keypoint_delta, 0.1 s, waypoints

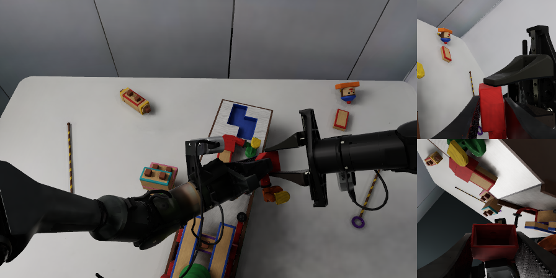R 122 477 292, -81 55 22, 13 53 -84, 37. L 92 477 285, 84 12 53, 39 -80 -45, 21. Camera 665, 0 81 58, 100 0 0

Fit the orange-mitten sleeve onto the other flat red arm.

R499499499499492518503511486 L499500501496510505506489493
